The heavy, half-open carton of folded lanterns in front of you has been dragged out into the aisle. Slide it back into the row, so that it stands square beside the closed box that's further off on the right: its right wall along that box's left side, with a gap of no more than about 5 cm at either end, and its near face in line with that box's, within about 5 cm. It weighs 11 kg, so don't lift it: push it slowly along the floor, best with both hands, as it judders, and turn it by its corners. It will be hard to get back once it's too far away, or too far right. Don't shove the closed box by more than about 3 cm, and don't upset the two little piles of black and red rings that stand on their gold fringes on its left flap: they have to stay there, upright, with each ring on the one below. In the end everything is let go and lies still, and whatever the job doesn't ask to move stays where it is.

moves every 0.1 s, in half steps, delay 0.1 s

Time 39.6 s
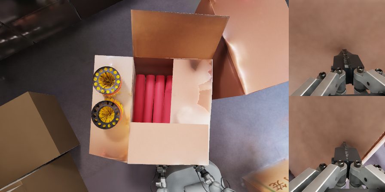C586 R598844160453538580574468559000e694751080 L536844160502538592590460515000e539746034

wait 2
R499500502 L501500504
R498498500 L498500507
R498498500500498500500 L496498511
L495500512
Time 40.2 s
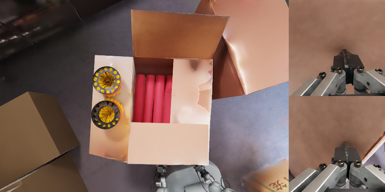C586 R598844160453538580574468559000e694751080 L536844161502538592590460515000e539746034

R499498504 L497496513
R500496510 L499492515
R508490525502502501500 L502482526504500499500
R514486542506506501500 L504472536508502500500
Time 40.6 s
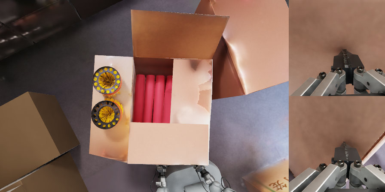C586 R598844160452538579573468560000e695751080 L536844161502539592590460515000e539746034

R520480557508508500500e506504523 L509464545510502500500
R527476570511510502500e506506527 L511454555512502499500
R533470585513512501500 L515444564514502499500
R540466599513516501500 L518436574518504498500
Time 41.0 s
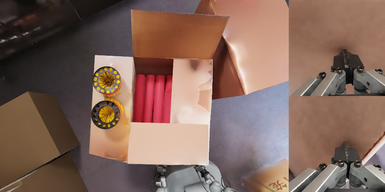C586 R598844160451537579573468560000e695751082 L536844161501539592590460516000e539746034

R544462607515518501500 L519430580520504499500
R546460614515518501500 L522426585520504499500
R500500500500500500500 L500500500500500500500
R500500500500500500500 L500500500
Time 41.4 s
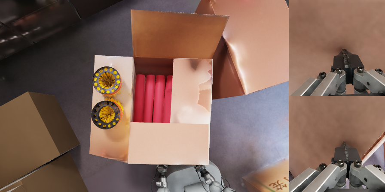C586 R599844160454537581574466558000e695751081 L537844159502539592590459516000e539746033

R496504509 L500492516
R500500508 L499500504
L497506497
hold
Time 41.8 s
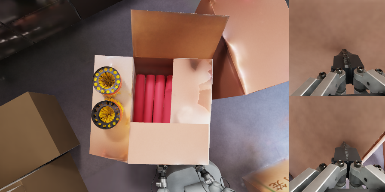C586 R598844160454537580574467558000e695751081 L537844160502539592590460516000e539745033

hold
hold
hold
hold
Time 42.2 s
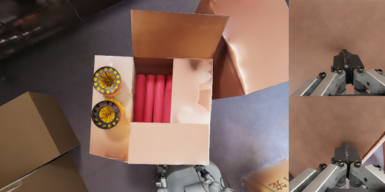C586 R598844160454537580574467558000e695751081 L537844160501539592590460516000e539746033

hold
L493500504502502501500
R499500502499498502500 L486500510
L480504511
R499498502 L478502509
R499496506 L486498510
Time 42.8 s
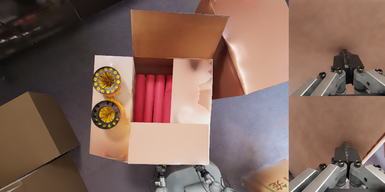C586 R598845160453537580574468559000e695751082 L535845161502538592590459514000e538746035

R503496512 L489494513
R508490527500502502500 L493484522504500501500
R516486541504506501500 L497476532508500500500
R522482557506508501500 L500468541511500502500
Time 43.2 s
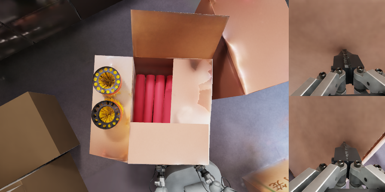C586 R598845160452538579573468560000e696751082 L535845161503538592590459513000e538746035

R529478569508510500500 L503458549511500502500
R536472582510512500500 L506450558512502499500
R542468597513516501500 L510440568516502498500
R545466604515516501500 L513436573518502500500e513514520
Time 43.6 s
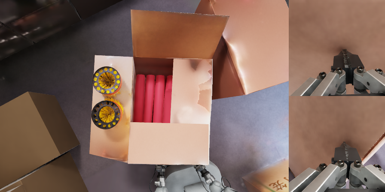C586 R598845160452538579573468560000e696751082 L535845161503538592590459514000e538746035

R551464611515518501500 L514432577518502500500e513516520
R547462612515516501500 L510430578520502499500
R500500500500500500500 L500500500500500500500
R500500500 L500500500
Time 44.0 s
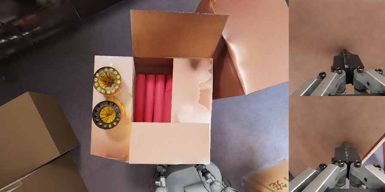C586 R600844161454537580574466558000e696751082 L537845160504539592590459513000e539746035

R494504491 L496496507
R495504489
R495504489 L497506495
R496502491
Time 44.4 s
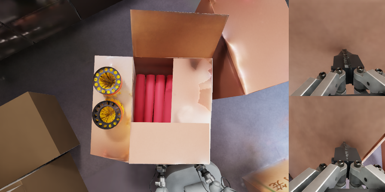C586 R600845162454537581574466557000e695751082 L536845161504538592590459513000e539746035

R496502491
R496502493
R499502494
R499502496
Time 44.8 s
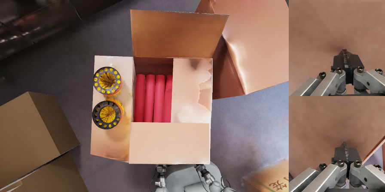C586 R600845161454537581574466558000e695751082 L536845161504538592590459513000e539746035

R499502496
hold
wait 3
R499500494498496500500 L498500500500488500500
R497500488496494501500 L498500500500474502500
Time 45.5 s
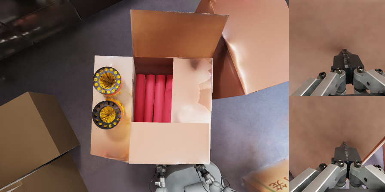C586 R599845160453538580573467559000e696751082 L535845161500538593590459517000e541747035

R498498492498492500500 L506500499500470500500
R498498499499492502500 L505500497500470500500
R499496504499494502500 L500498498500468500500
R498496507500494500500 L502500500500468500500
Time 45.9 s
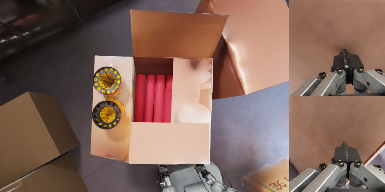C586 R599845158448539576571469564000e698750083 L535845161478538590584460537000e550748034

R496496511 L503498505500484500500e513506509
R500498518 L503500512e483504508
R503494520 L499494515
R507494519 L508490515
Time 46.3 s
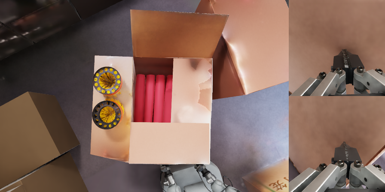C586 R598845159447539575569470565000e698750084 L534845162471538588581460543000e554749035

R511490530504504501500 L510484518502502500500
R514484542506506501500 L515476527506504501500
R515484548506506501500 L519468535508504500500e482504510
R519480555508508500500 L523460544510506500500e480506513
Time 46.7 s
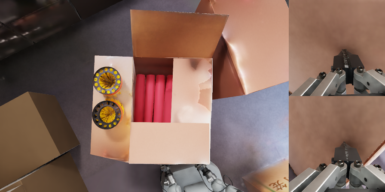C586 R599844162447538576570469564000e699750085 L534845162471539587580460544000e553749036

R524474568510510500500 L527452553514508499500
R528470582512512499500 L531446560516508500500
R528468584513512501500 L531444560516508500500
R531468587513512501500 L531442562516508500500
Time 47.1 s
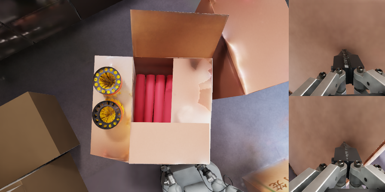C586 R599844162447538576570469565000e699750085 L534845162470539587580460545000e551749036

R533466589513512501500 L534440564516508500500
R534466593513514501500 L537440567516508500500
R537464596513514501500 L539438569516508500500e494510518
R541462601515514501500 L541436570518510500500e494510520
R543462605515514501500 L544436572518512500500
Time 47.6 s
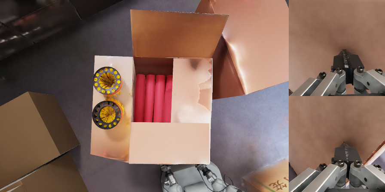C586 R599844162446538575569469565000e700750085 L535845162469539587580460546000e551750036

R543462605515514501500 L542434572518510500500
R500500500500500500500 L500500500500500500500
R500500500500500500500 L500500500500500500500
R499498504 L497496503
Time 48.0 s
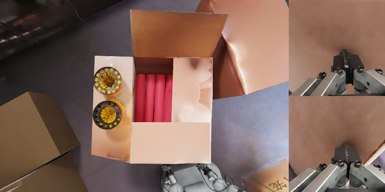C586 R600844163446538575569469565000e700749085 L536845163470539587580460545000e551750036

L496498501
L497498503
L497498503
L497496503
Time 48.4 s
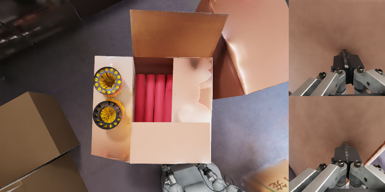C586 R600844163447538576570469564000e700750085 L536845163471539587580459545000e551750036

R500500502 L501494504
R500502502 L504494507501502504500
R504500507 L507490511
R505498511 L508486515
R509490529504504499500 L509480522504502499500
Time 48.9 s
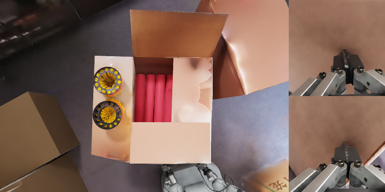C586 R600844163447538576570469565000e700750085 L536845163470539587581461545000e551750036

R515482548508508500500 L513474528508504498500
R523476562508510500500 L517468535510504500500
R529470577511512502500 L518462541510506500500
R532462593513514503500 L521456546512506499500
